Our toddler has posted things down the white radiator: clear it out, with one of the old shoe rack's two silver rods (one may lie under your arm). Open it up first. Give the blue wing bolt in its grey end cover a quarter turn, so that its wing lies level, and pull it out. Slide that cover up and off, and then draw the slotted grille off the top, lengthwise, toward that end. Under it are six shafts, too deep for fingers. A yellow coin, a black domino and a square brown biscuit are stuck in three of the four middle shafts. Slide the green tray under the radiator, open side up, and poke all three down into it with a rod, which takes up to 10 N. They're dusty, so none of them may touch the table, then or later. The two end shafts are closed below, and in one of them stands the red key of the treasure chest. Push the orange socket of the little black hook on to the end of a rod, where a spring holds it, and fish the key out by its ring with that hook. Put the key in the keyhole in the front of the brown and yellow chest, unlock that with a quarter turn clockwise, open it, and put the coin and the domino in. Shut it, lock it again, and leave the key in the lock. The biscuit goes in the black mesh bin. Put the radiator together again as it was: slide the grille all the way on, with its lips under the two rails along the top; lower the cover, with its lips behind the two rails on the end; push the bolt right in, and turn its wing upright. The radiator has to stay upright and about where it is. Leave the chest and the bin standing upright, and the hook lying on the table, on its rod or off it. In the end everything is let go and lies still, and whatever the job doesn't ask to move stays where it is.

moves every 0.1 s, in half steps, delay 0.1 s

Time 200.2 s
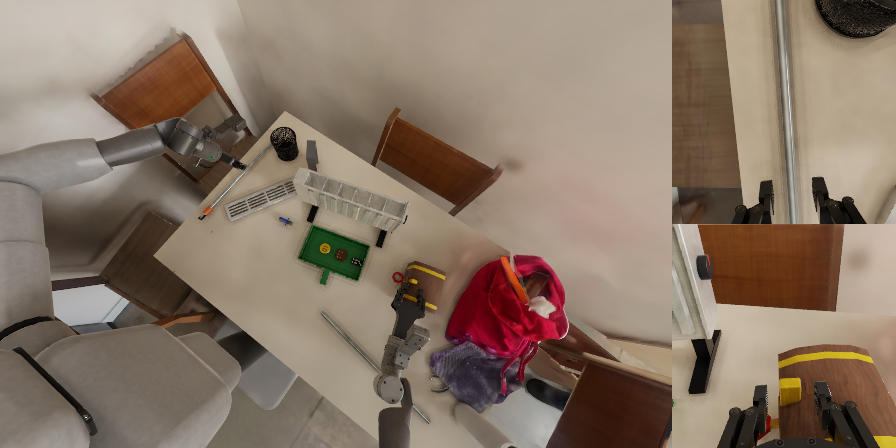C574 R555690256538517591593499462036e527619142 L416705362519595525580500440030e344613304

R503506511
R504506509
R504506507
R504506507
R502504507
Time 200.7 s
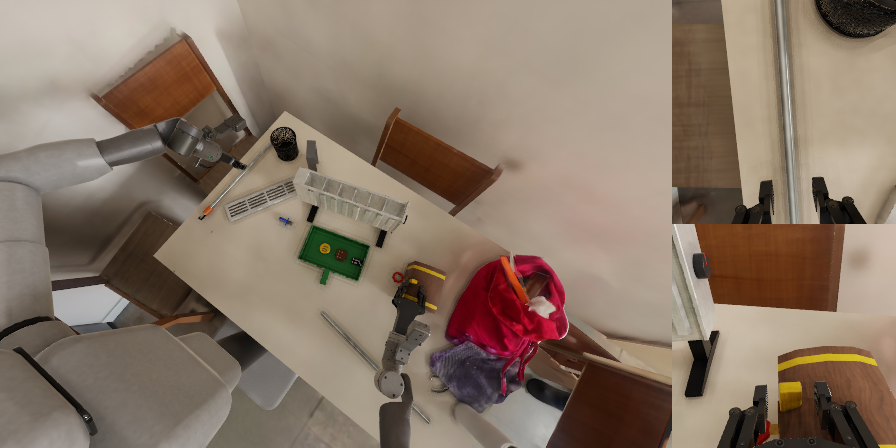C574 R556691259538517591592499462036e527621145 L416705362519595525580500440030e344613304

R500504506
R502506507
R502506507
R502504507
R502504507
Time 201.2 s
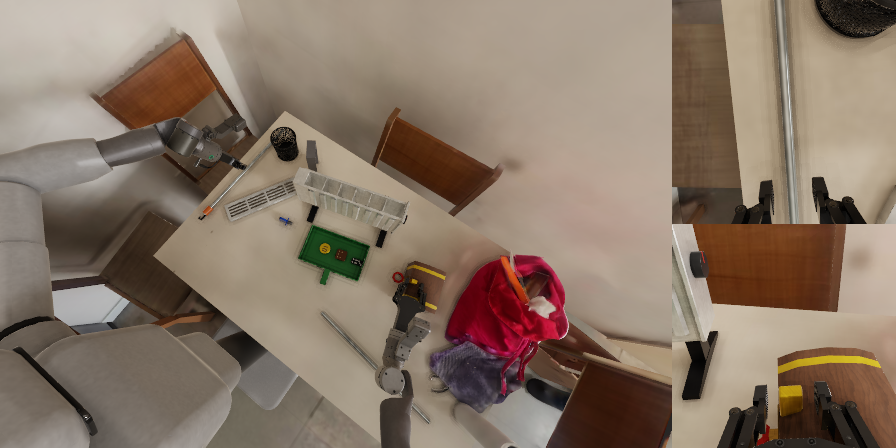C574 R557692260538517591592499462036e527622146 L416705362519595525580500440030e344613304

R502504507
R502506507
R502506507
R500504506
R499502504499500502494
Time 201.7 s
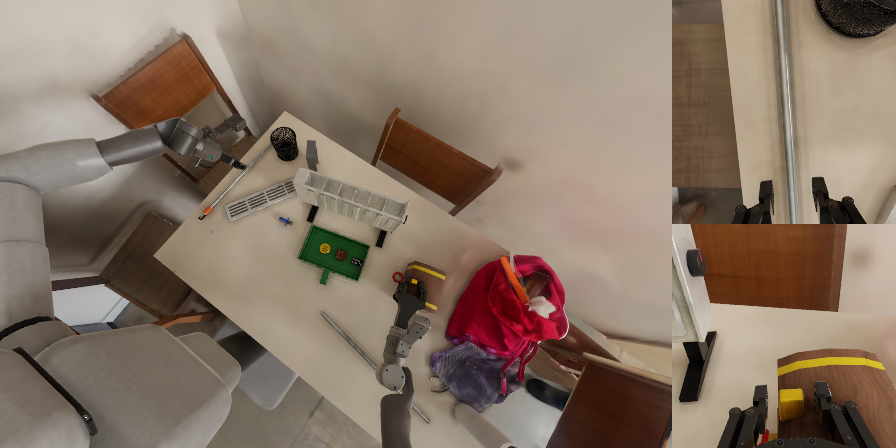C574 R557693262538517591592499462036e528623148 L416705362519595525580500440030e344613304

R499502502499500502494
R500502500500498500488
R500500500500498500488
R500502500500500500488
R498502499500500500488
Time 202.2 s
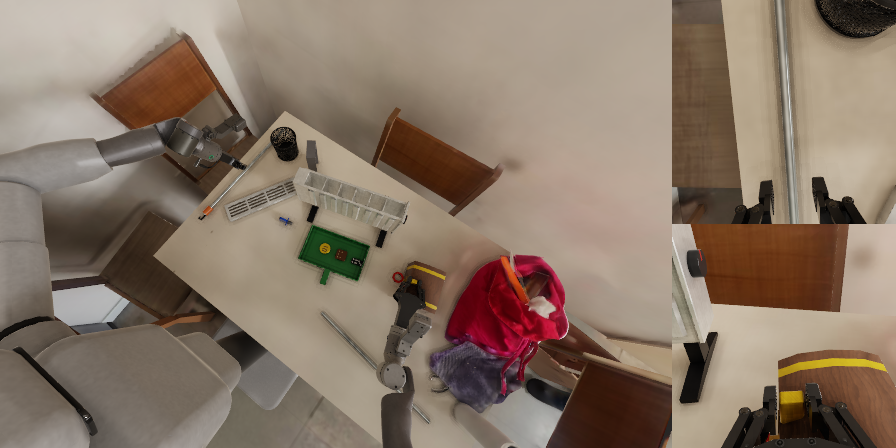C574 R558693262537517591593500462021e528623148 L416705362519595525580500440030e344613304

R498500499500500500490
R498500499500500500491
R498502499500500500494
R498502499500500500494
R498500499500500500504
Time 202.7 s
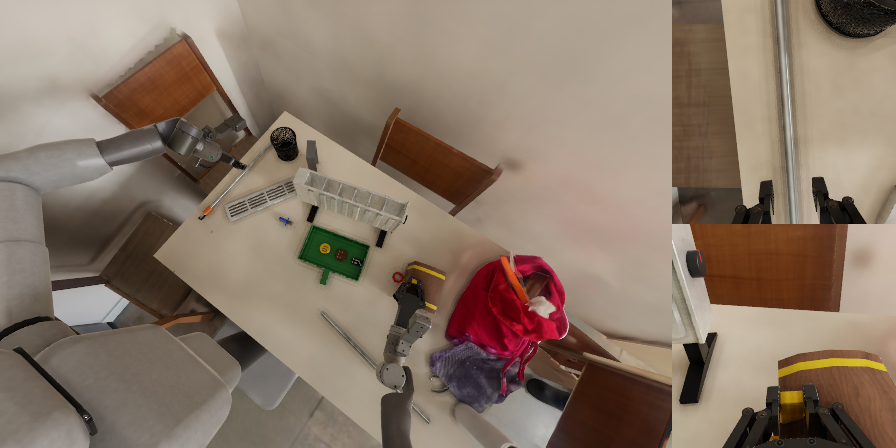C574 R558693262537517591593500462018e528623148 L416705362519595525580500440030e344613304

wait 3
R503490497504500514500
R506480495509500526500
R509476496511500528500
R510476495511500528500
R512476495513500529500
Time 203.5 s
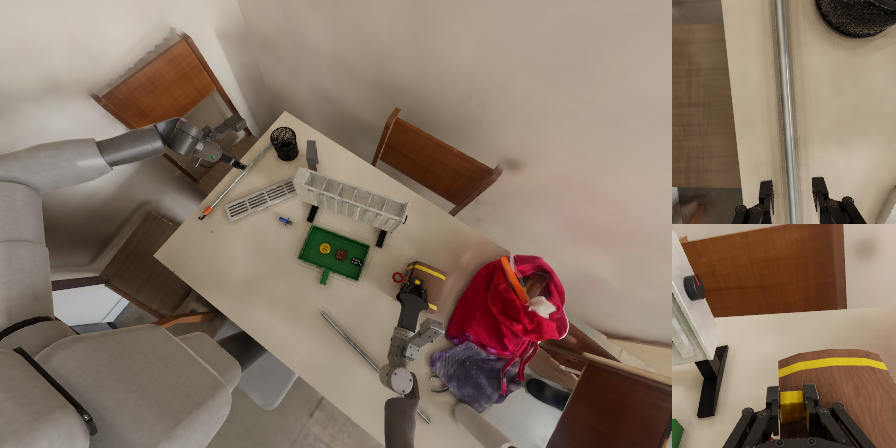C574 R559689262535517592591518463018e527621145 L416705362519595525580500440030e344613304

R514476494513500529500
R514478494511498528500
R516478494511500528500
R517480492513500529500
R519480491513500529500
